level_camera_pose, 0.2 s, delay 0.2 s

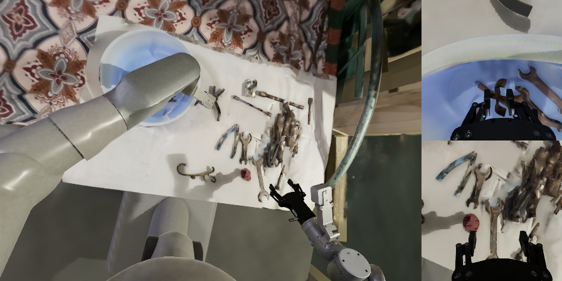R 364 561 -140, -12 80 58, 98 0 20, 64. L -3 672 218, -6 97 24, -43 19 -88, 23. Camera 713, 21 98 2, 98 -21 0
R591640215488580558598500520064 L499668305494597524457519412023

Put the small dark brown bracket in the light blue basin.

R591640215488580558598500520065 L500672305493597522457517411035
